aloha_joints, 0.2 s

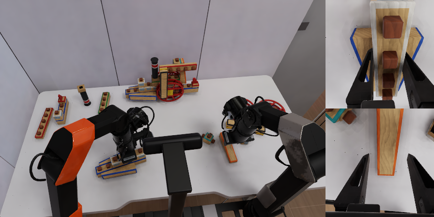R joints 15 89 -60 48 -1 11, 232 -271 59, 17 3 -99, 7 -100 -1, 47. L joints -44 107 -82 60 3 34, 221 129 54, 2 -1 -100, -97 -23 -1, 31. Camera -175 45 830, 62 -7 -78, -11 -99 0
[-0.774, 1.863, -1.437, 1.056, 0.046, 0.585, 0.32, 0.267, 1.555, -1.039, 0.841, -0.018, 0.198, 0.49]

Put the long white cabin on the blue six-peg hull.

[-0.769, 1.896, -1.405, 1.038, 0.046, 0.584, 0.00, 0.267, 1.555, -1.039, 0.841, -0.018, 0.198, 0.49]
